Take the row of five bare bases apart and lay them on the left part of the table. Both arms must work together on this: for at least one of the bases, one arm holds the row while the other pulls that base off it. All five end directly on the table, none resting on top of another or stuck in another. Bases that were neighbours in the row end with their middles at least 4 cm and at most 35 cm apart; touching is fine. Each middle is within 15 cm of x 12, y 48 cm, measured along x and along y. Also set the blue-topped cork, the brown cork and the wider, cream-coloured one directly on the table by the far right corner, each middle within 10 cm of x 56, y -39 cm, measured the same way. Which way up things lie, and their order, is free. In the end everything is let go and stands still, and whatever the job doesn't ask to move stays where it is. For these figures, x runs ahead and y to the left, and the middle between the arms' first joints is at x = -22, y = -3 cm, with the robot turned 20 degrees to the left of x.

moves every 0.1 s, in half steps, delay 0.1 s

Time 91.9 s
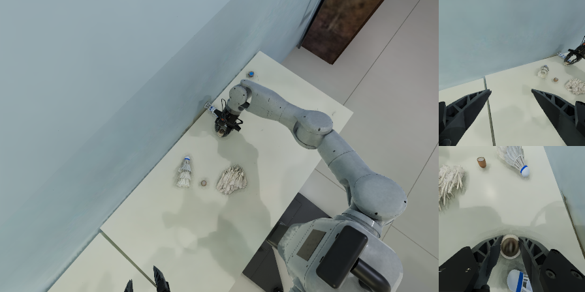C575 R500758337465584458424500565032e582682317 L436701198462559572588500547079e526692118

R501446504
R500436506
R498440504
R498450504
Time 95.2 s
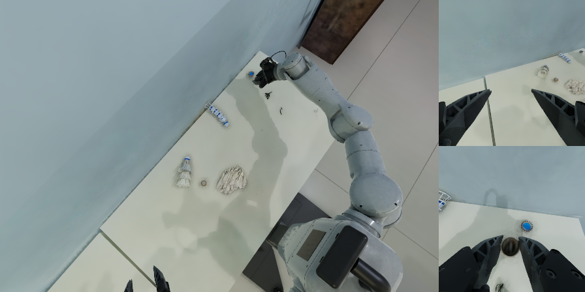C575 R558750413456582536565501576032e616682320 L436701198462559572588500547079e526692118

R602504533497530491490e527496497
R543500511499512496490e514500498
R508500500
hold
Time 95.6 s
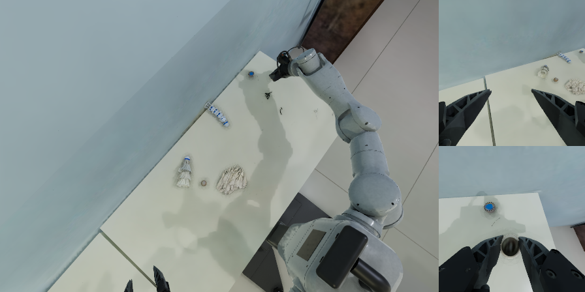C575 R567751416462584539571500570032e620681320 L436701198462559572588500547079e526692118

hold
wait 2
R500512500
R500524500
R500532497
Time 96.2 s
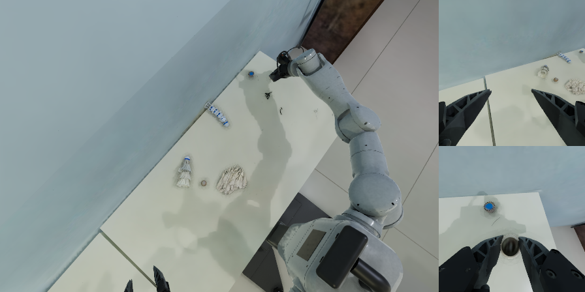C575 R567753416462584539572500570032e619682320 L436701198462559572588500547079e526692118

R500532497
R501528499
R501526499
R500512500500500500525
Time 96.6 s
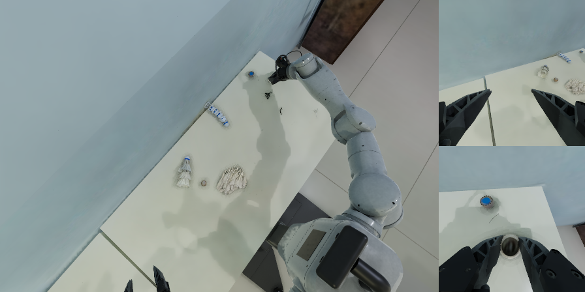C575 R567758416462584539572500570034e617683320 L436701198462559572588500547079e526692118

R500506500500500500525
R500500500500500500519
hold
hold
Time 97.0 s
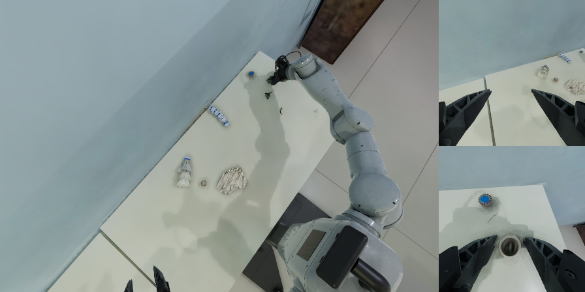C575 R567759416462584539572500570056e617684320 L436701198462559572588500547079e526692118

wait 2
R503484497
R504466496
R507446499
R509436497
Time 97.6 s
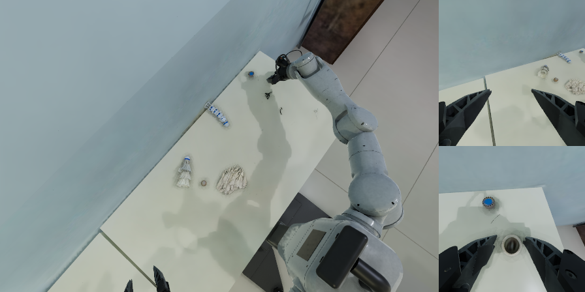C575 R567753415462584538572500570056e620682320 L436701198462559572588500547079e526692118

R507430499
R507432499
R506440500
R503448500
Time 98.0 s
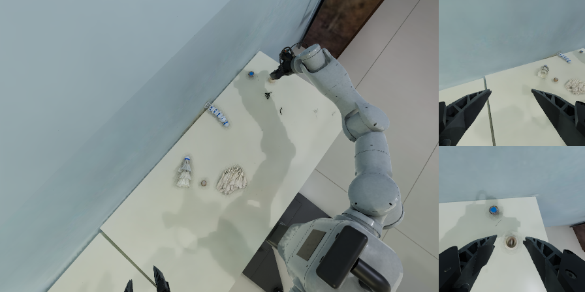C575 R568740414462584538572500570056e625678320 L436701198462559572588500547079e526692118

R501470501
R500486503e507486502
Re504490502
R506498503
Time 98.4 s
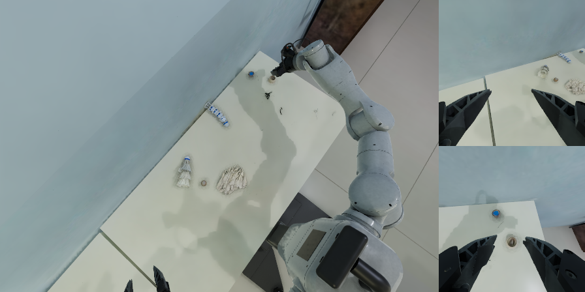C575 R568737414462584538572501570056e627676320 L436701198462559572588500547079e526692118

R503498503
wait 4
R460510480500488500500e490506501
R350532413499456501500e462522503
R215554303494412505500e422540504
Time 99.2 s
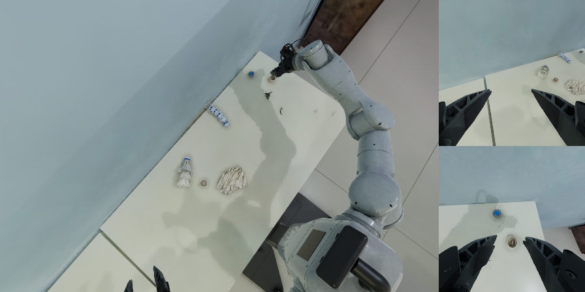C575 R550741404455584530556500583056e622678320 L436701198462559572588500547079e526692118

R282540339494434505500e438530503
R268530271496418504500e421528500
R358514348500444500500e448514500
R287512207494404505500e407526494
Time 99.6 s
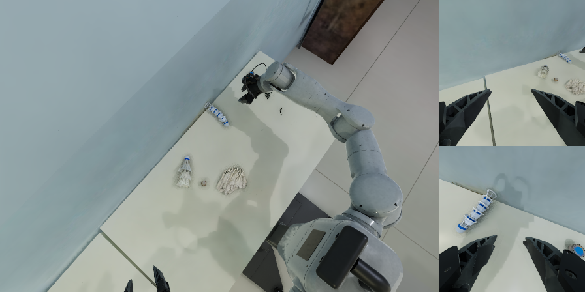C575 R511746367445583503513505599056e611682320 L436701198462559572588500547079e526692118

R383504316501436501500e444512495
R355496195500404506500e411518487
R400492155507388502500e400510481
R425488223500416503500e420510482
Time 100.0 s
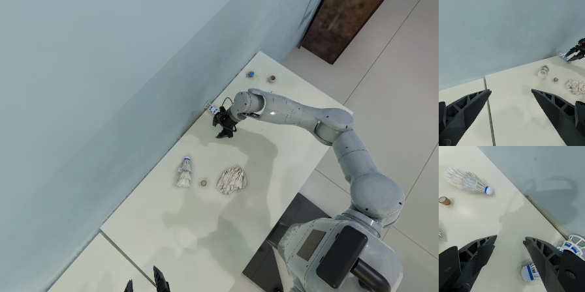C575 R487747312453583471450502586056e597685319 L436701198462559572588500547079e526692118

R477488305504438502500e441502484
R500496368507452499500e459498489
R498494395501468501500e469500490
R499498479501494501500
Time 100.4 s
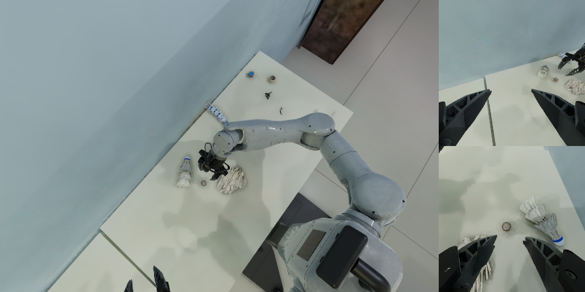C575 R484746283464584459424500565056e585686316 L436701198462559572588500547079e526692118

hold
hold
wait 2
R495516488
R489532480
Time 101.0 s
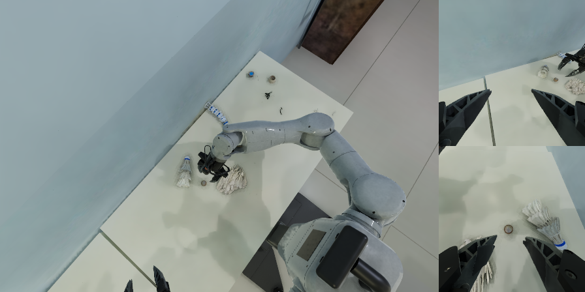C575 R484746283464584460425499566056e584687315 L436701198462559572588500547079e526692118

R484550465
R482560463
R484554465
R487544474
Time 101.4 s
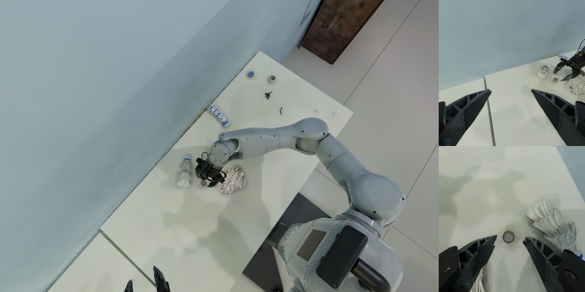C575 R481756277464584459424499565056e581691312 L436701198462559572588500547079e526692118

R493524487499500499460
R497510494499500499460
R499504499500500500465
R499502499500500500485
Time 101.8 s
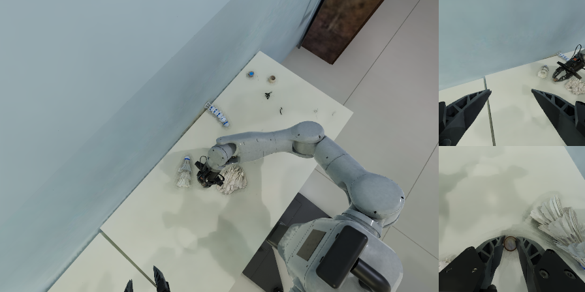C575 R480758275464584459424500565023e579692310 L436701198462559572588500547079e526692118

R500502497500500500486
R500502497500500500486
R499502499500500500486
R499482499
R500464497
R499440499
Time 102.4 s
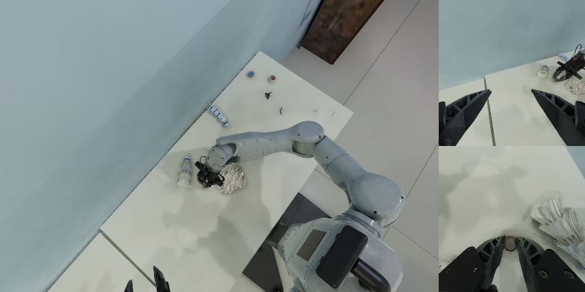C575 R480755275465584459424501565023e579690311 L436701198462559572588500547079e526692118

R497428503
R494422503
R496424501
R496424501
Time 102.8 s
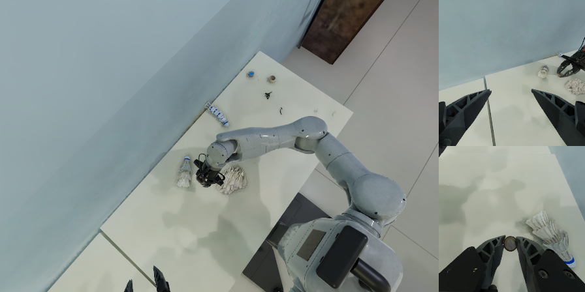C575 R480742275465584459424501565023e579686313 L436701198462559572588500547079e526692118

R496422501
R496432501
R497442503
R499468501
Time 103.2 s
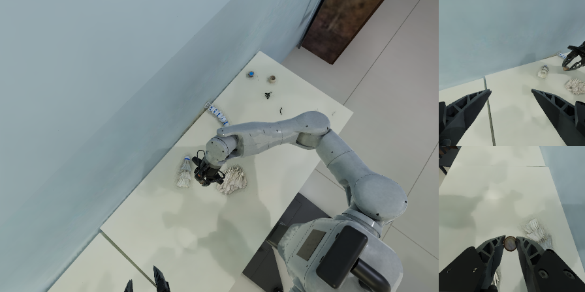C575 R480729275465584459424500565023e579682315 L436701198462559572588500547079e526692118

R497488503
R500498500
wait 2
R498504510497504500490e504502502
R493510542494516500490e515502505
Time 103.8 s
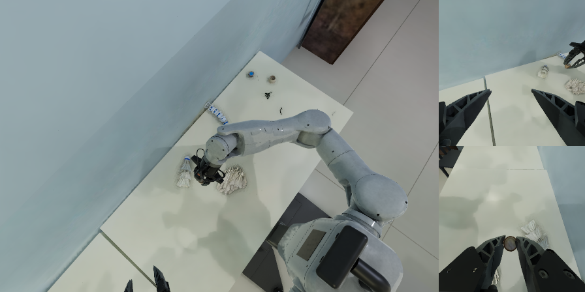C575 R480727275464584459425500566023e580680316 L436701198462559572588500547079e526692118

R490522594493534501490e532504511
R493536646490550501490e550506516
R507548690489564500490e563506518
R531556730490578498490e573504517
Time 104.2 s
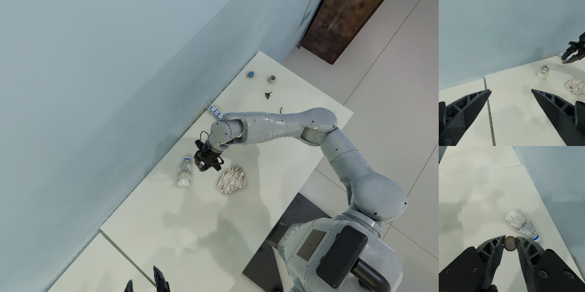C575 R478733300451580466449505586023e588681319 L436701198462559572588500547079e526692118

R564560763493586498490e581500517
R606564784496592496490e586496513
R648562788499594493490e586492510
R684552774503594492490e585490506
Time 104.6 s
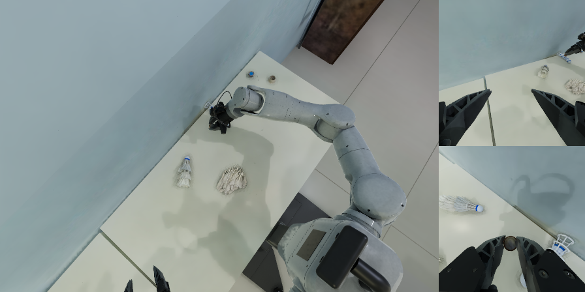C575 R501745362441581504518508598023e605680322 L436701198462559572588500547079e526692118

R708542747506588489490e578486501
R713530706506578489490e568484500
R697518661505566490490e555486498
R659510615504550493490e541488497
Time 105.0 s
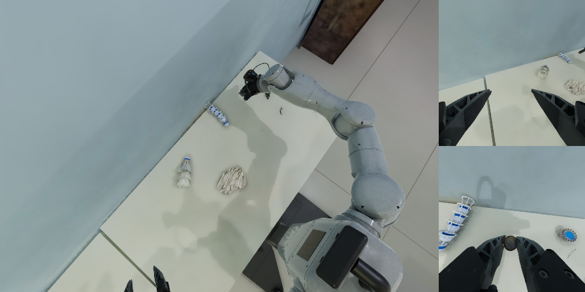C575 R536750398455584532562503579023e616678322 L436701198462559572588500547079e526692118

R600504566503530494490e526492498
R543504526502512496490e510498499
R510502505
hold
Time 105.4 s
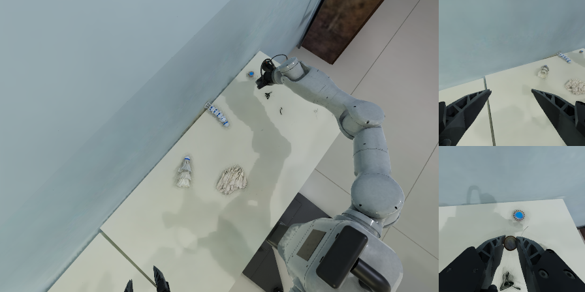C575 R549750406462584539572500570023e620676322 L436701198462559572588500547079e526692118

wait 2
R499514499
R499526499
R500534497
R501534499
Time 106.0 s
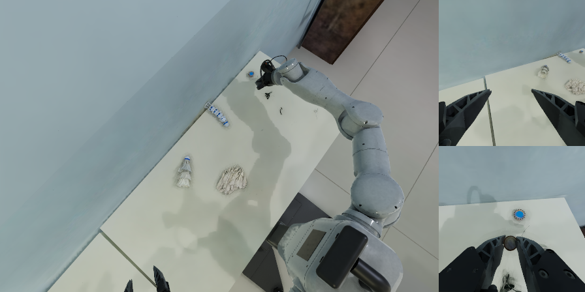C575 R548753406462584539572500570023e619677322 L436701198462559572588500547079e526692118

R501530499
R501528499
R501518499500500500522
R501510499500500500522
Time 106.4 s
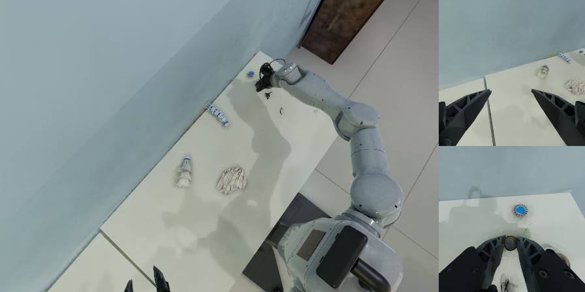C575 R549758406462584539572500570027e618679321 L436701198462559572588500547079e526692118

R500502500500500500517
hold
hold
hold
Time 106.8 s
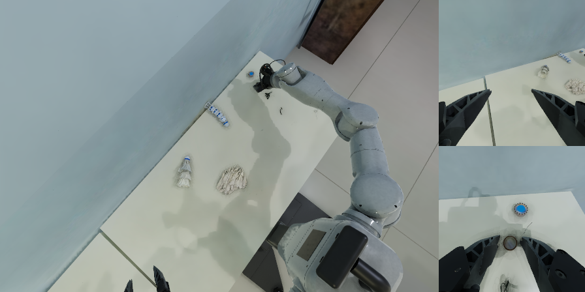C575 R549758406462584539572500570044e619679321 L436701198462559572588500547079e526692118

hold
R501488499
R503474497
R506454497
R506442497
R504446499501500501506
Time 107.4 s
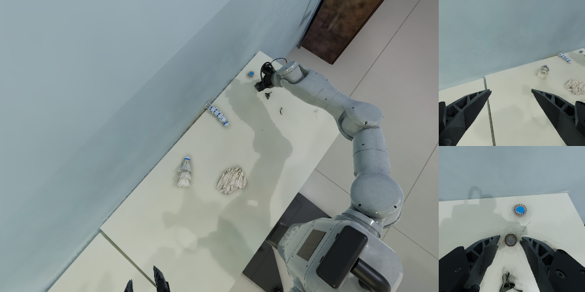C575 R550751405462584539572500570045e622677321 L436701198462559572588500547079e526692118

R503456497501500501506
R503476500
R501488501e504486502
R501496501e500488503
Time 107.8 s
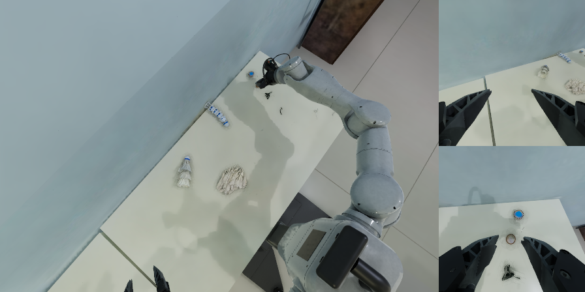C575 R550747404462584539572501570049e624674321 L436701198462559572588500547079e526692118

R503496503
R501496501
hold
hold
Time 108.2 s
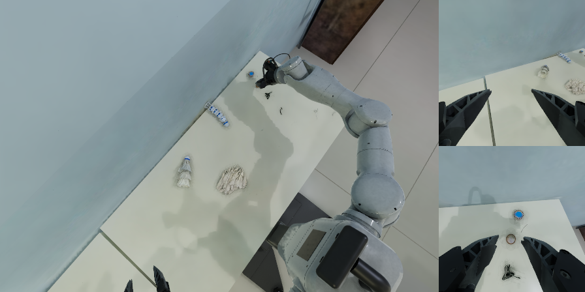C575 R550746404462584539572500570049e624673322 L436701198462559572588500547079e526692118

R494498500e500500500
R480500494506498500500e497502500
R457500483510494502500e494504500
R433504466513492502500e492508500
R418506453514492503500e489512500
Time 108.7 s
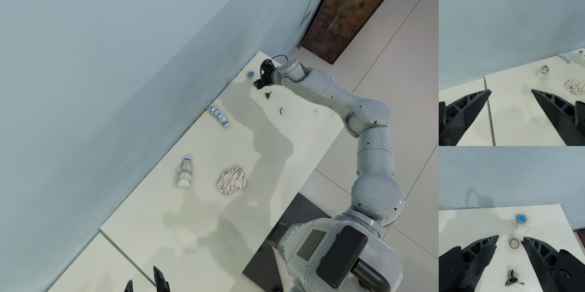C575 R544745403461581544571496570049e623674322 L436701198462559572588500547079e526692118

R406506437514492506500e487516498
R402506424514494509500e487516498
R404506409512498510500e485516498
R412504394510500510500e485518498
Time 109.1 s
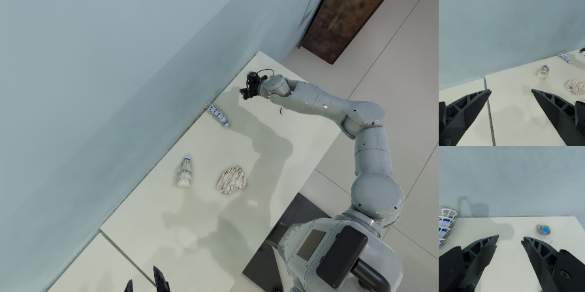C575 R525745390456573553570492571049e621677321 L436701198462559572588500547079e526692118

R422504384507502510500e486520497
R438506378501504510500e486520497
R454508374497504508500e486518497
R469508379496506507500e487516495
